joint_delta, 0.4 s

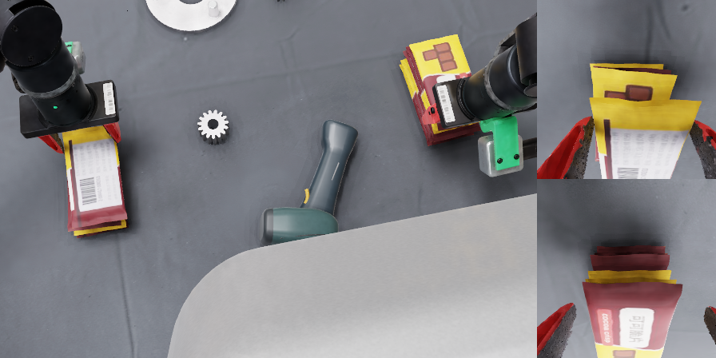R joints 23 131 -53 -30 -83 -101, 395 -246 85, 19 1 -98, -2 100 1, 85. L joints -27 149 -92 6 86 -57, 458 222 72, -14 1 -99, -2 -100 0, 66. Camera 156 57 785, 27 -6 -96, -22 -98 0

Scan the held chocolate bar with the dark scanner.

R537632503583436762501 L487470723800457056459
